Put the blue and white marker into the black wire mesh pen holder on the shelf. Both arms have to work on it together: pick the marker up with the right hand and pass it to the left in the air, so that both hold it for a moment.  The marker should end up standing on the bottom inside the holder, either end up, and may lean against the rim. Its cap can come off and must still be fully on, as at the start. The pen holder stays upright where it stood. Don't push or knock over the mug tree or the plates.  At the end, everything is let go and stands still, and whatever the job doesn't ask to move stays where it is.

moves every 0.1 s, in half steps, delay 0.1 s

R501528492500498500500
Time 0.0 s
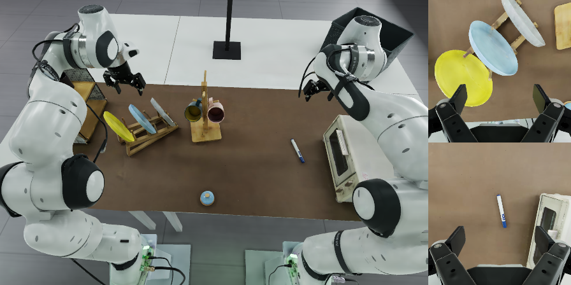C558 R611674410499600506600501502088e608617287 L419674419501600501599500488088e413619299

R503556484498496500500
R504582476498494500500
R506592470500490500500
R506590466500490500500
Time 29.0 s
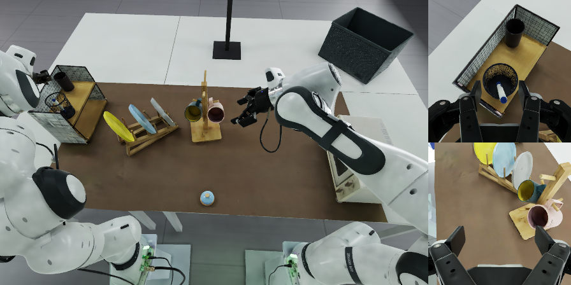C558 R522659382433571522531500595088e616617259 L329661422468577555586500551053e407617283

hold
hold
hold
hold
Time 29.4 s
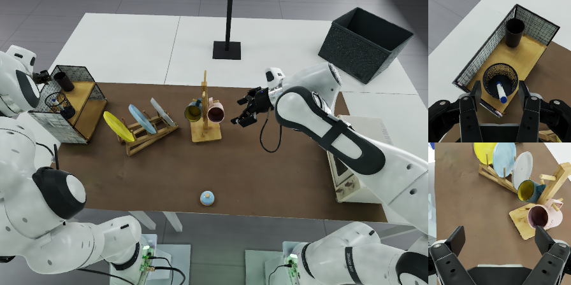C558 R522659382433571522531500595088e616617259 L329662422468577555586500551053e407617283

hold
hold
hold
hold
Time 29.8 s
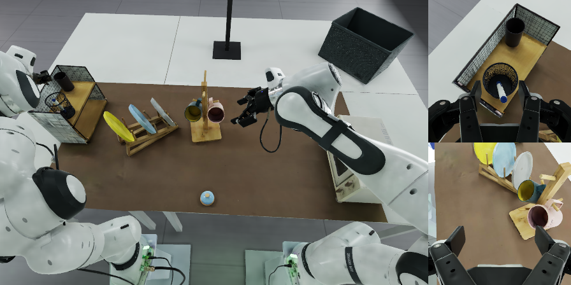C558 R522659382433571522531500595088e616617259 L329662422468577555586500551053e407617283

hold
hold
hold
hold
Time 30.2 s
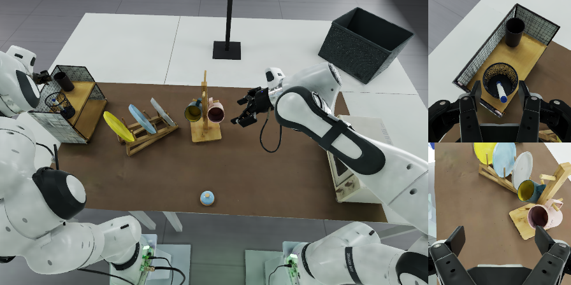C558 R522659382433571522531500595088e616617259 L329662422468577555586500551053e407617283

done
